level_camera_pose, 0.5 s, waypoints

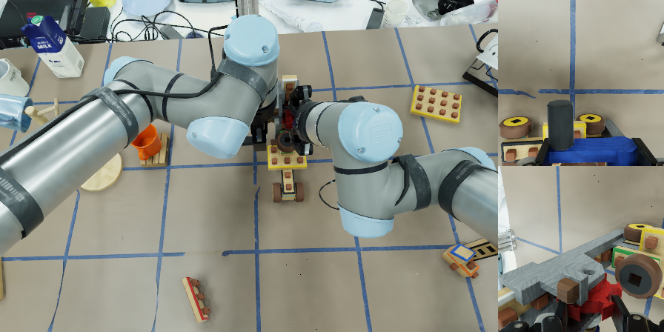R 59 603 389, -27 77 58, 3 61 -80, 43. L -8 631 379, 2 99 13, -4 -13 99, 72. Camera 802, -5 91 42, 100 5 0
R515651347473577558503561420043 L498658345502599513496487599072

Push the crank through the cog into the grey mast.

R515651347473578557503560420058 L498658345502599513496487599032
